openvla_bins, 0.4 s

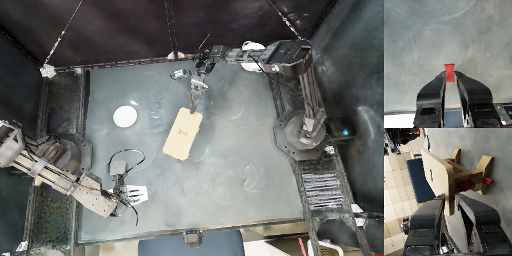R 1 -65 887, -33 94 9, 15 -4 99, 14. L -206 230 810, 3 12 99, 99 -16 -1, 10. Camera 923, -2 -31 -95

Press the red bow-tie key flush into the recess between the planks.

128 128 128 128 128 128 0 142 102 106 125 130 101 0
